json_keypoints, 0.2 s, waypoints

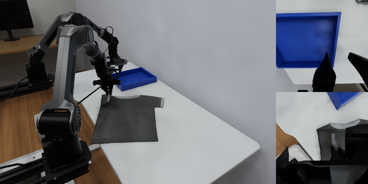R 299 98 95, 19 19 -96, 82 -57 4, 12. L 443 328 90, 0 0 -100, -100 2 0, 60. Camera -19 -734 602, 45 74 -50, 85 -52 0
{"right": {"points": [276.8, 74.9, 210.1, 286.2, 107.4, 93.9, 312.0, 89.2, 95.2]}, "left": {"points": [442.3, 327.8, 210.3, 402.8, 328.9, 90.2, 482.9, 327.0, 90.5]}}

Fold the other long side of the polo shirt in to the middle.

{"right": {"points": [303.7, 63.3, 256.3, 324.3, 95.0, 142.0, 340.6, 83.4, 143.4]}, "left": {"points": [442.4, 327.8, 210.1, 402.5, 328.9, 90.0, 482.9, 327.0, 90.3]}}
